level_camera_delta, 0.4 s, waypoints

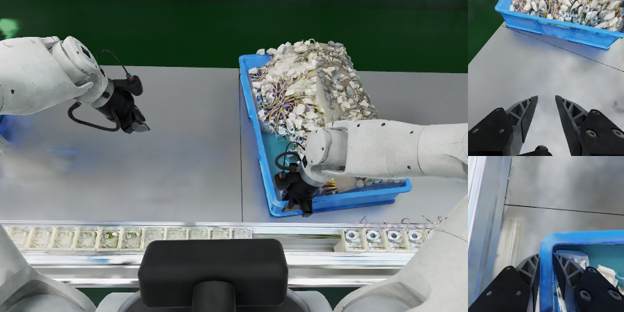R 170 778 351, -26 96 -11, -13 7 99, 15. L -216 649 518, 39 90 19, 43 0 -90, 31. Camera 850, 3 84 55, 100 -3 0

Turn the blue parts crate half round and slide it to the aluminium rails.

R484498501500499501499 L500500500500500500501
